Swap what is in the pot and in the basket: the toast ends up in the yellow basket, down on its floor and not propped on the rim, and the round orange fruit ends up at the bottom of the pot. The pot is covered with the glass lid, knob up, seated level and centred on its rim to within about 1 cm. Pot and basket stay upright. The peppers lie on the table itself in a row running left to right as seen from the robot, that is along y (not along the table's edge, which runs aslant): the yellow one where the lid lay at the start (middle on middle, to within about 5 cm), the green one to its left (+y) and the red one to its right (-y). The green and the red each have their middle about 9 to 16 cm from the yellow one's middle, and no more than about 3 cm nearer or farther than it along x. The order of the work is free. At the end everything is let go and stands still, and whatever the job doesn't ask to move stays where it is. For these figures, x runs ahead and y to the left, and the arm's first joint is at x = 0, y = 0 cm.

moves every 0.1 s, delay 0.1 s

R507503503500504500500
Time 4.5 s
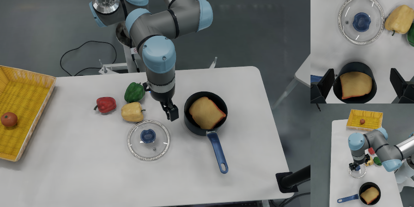C562 R503698349504600503547501412088

R513506506500509500500
R530513513499520501490
R541517517498528502490
R551522521498535502482
R552523522498536502492
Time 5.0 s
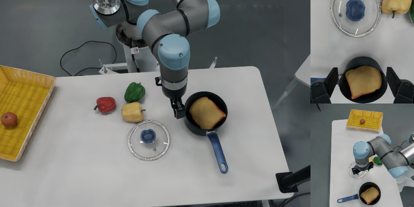C562 R514703354503600501523501403078

R553524523498537502484
R554524523498537502492
R553524522498537502484
R553524523498536502492
R553525523498536502485
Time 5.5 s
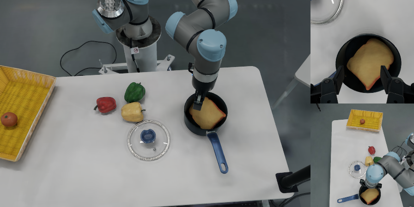C562 R538714365500600498465498406058

R553525523498536502492
R552525522498536502485
R550524521499535502492
R539518516499526501490
R527513511499518501500
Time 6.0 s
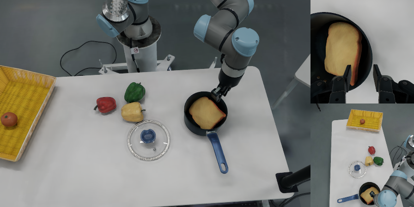C562 R561725375495600496422494438039

R512506505499508500500
R505502501500504500500
hold
hold
hold
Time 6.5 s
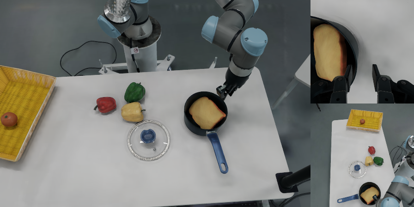C562 R566727377494600497415493448036

hold
R500508499
R500515499
R499527499
R498533499
R498533499
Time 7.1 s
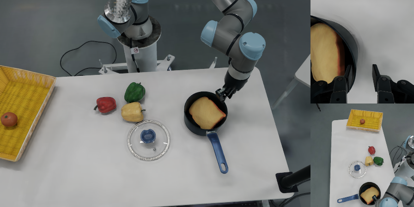C562 R566733376494600497415493448036

R498529499
R498523500
R498521500
R495514498496500506500
R492509496492500512500
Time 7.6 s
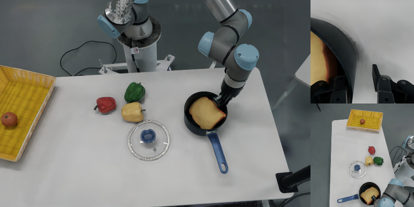C562 R565744376494600496415493448036

R492501496489500518509
R494496497489500519509
R493488495491500516540
R490484494493500511533
R487481492500500499540
